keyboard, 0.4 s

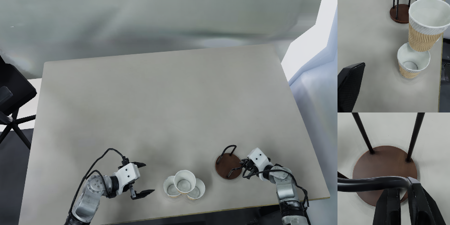R 256 970 301, -56 64 53, 68 -1 73, 6. L -84 851 216, 80 53 29, 35 -2 -94, 81. Camera 1042, -2 88 47, 100 2 0

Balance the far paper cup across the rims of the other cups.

R> x6 L> a14 f3 w2 l1
